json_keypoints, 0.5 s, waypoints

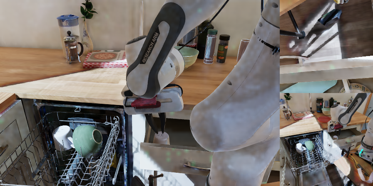R 301 92 -36, -5 -24 -97, 42 88 -24, 19. Camera -340 290 459, 87 -17 -46, -19 -98 0
{"arm": {"points": [306.4, 121.4, 80.2, 292.9, 75.4, -31.5, 308.9, 109.2, -40.7]}}

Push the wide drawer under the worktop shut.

{"arm": {"points": [240.5, 170.3, 6.3, 244.1, 102.1, -92.9, 249.8, 118.8, -102.2]}}
